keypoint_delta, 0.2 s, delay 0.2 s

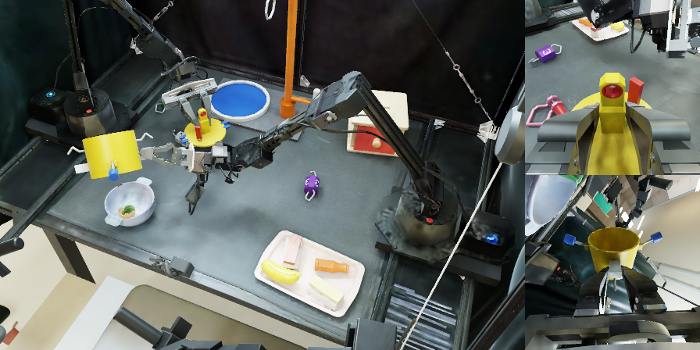R -269 764 775, -97 -19 -14, 23 -66 -71, 20. L -156 841 961, 43 38 -82, -89 2 -45, 24. Camera 948, 0 74 68, 100 0 0

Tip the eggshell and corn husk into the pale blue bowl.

R501505496505490482496517511 L499504500519500511477502489
